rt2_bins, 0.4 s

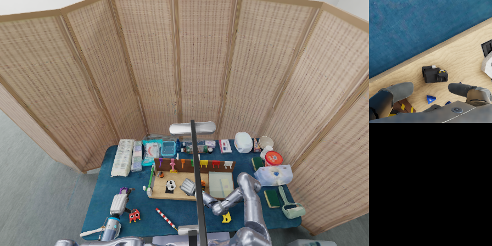R 371 -1 92, 6 2 -100, 55 83 5, 49, tips -14 93 127, -23 138 135, -28 82 85, -45 82 78, -63 85 73. L 293 327 190, 36 -59 -72, 92 8 39, 103, tips 0 66 143, 9 159 146, 16 84 79, 34 90 74, 51 88 66. Camera -105 22 1252, 69 -2 -73, -5 -100 -2

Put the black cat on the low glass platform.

0 134 131 122 123 132 127 120 128 128 128 128 128 128 128 128 128 128 128 128 128 128 128 128 128 128 128 128 128 0 128 128 128 128 128 128 128 128 128 128 128 128 128 128 128
